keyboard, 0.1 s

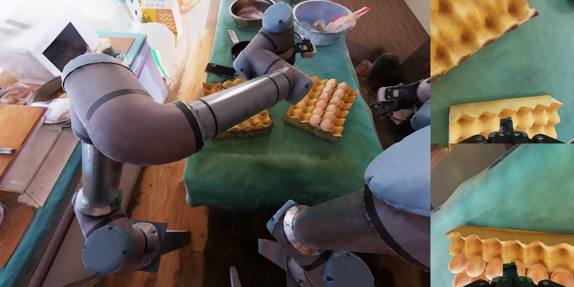R 568 549 417, -1 89 45, -56 36 -75, 1. L 271 545 562, 40 89 21, 39 -37 84, 0. Camera 740, -4 89 45, 100 5 0

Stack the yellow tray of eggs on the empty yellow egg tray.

R> d1 f3 w1 x1 L> d4 f3 w2
